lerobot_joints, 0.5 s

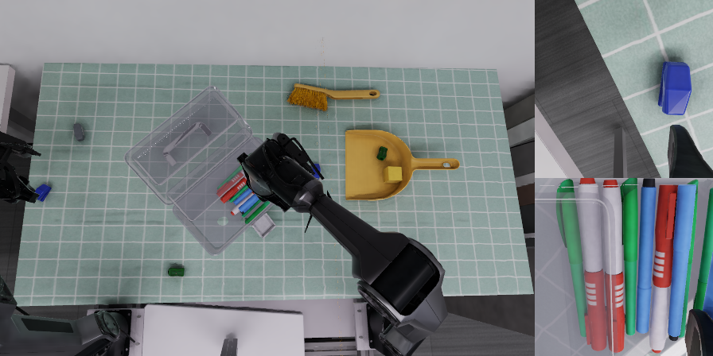R joints 44 114 -90 0 69 92, 289 -28 96, -2 0 -100, -75 -66 2, 11. L joints 33 105 -72 -1 60 58, 291 488 78, -2 -1 -100, -40 -91 2, 19. Camera 147 12 868, 21 -6 -98, -1 -100 6
{"right_j1.pos": 43.6, "right_j2.pos": 113.9, "right_j3.pos": -89.6, "right_j4.pos": 0.1, "right_j5.pos": 69.2, "right_j6.pos": 92.4, "right_grip.pos": 11, "left_j1.pos": 32.9, "left_j2.pos": 104.9, "left_j3.pos": -72.3, "left_j4.pos": -1.0, "left_j5.pos": 60.4, "left_j6.pos": 57.6, "left_grip.pos": 19}

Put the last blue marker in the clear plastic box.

{"right_j1.pos": 43.6, "right_j2.pos": 110.5, "right_j3.pos": -82.3, "right_j4.pos": -0.2, "right_j5.pos": 57.8, "right_j6.pos": 92.4, "right_grip.pos": 0, "left_j1.pos": 33.1, "left_j2.pos": 107.0, "left_j3.pos": -69.6, "left_j4.pos": -1.1, "left_j5.pos": 55.4, "left_j6.pos": 59.4, "left_grip.pos": 46}
